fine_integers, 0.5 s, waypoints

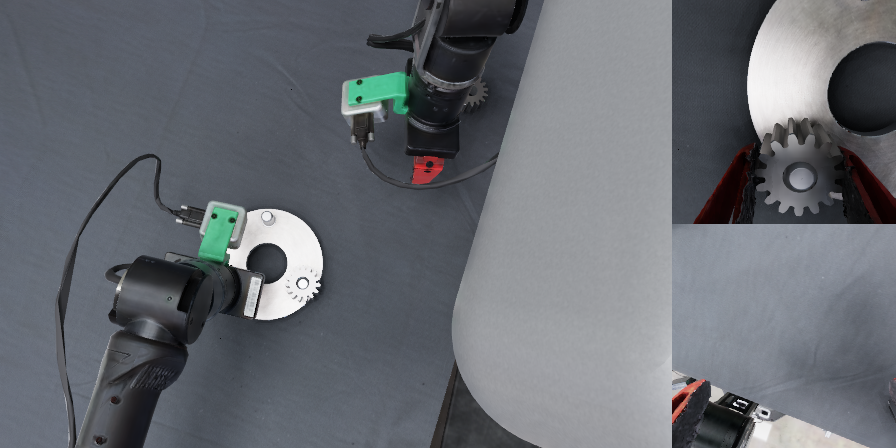R 201 -159 116, 3 22 -98, 25 -95 -21, 90. L 376 43 26, 2 -19 -98, -100 -8 0, 42. Camera 223 87 779, 6 -20 -98, -96 -29 0
20144,-15927,11606,-29018,-3578,-778,9006,37577,4297,2584,22062,-20434,2165,4202

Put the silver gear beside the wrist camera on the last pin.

20142,-15928,11606,-29019,-3578,-776,8995,37604,4315,3629,22119,-20502,2164,7014
